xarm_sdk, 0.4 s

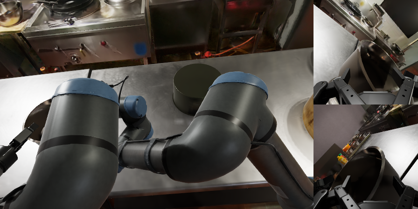R 429 423 226, 17 94 -29, 69 -33 -65, 88. L 335 552 231, 94 -11 -31, 13 -74 66, 88. Camera -18 -7 827, 61 12 -78, 7 -99 -10
right.set_servo_cartesian([429.1, 423.4, 226.3, -114.3, -44.7, 7.1])
right.set_gripper_position(850)
left.set_servo_cartesian([334.6, 552.2, 230.9, 115.2, -43.3, 65.7])
left.set_gripper_position(850)

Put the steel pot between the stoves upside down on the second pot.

right.set_servo_cartesian([426.1, 422.0, 233.2, -113.6, -44.7, 6.9])
left.set_servo_cartesian([338.1, 547.9, 232.2, 115.1, -43.1, 65.4])
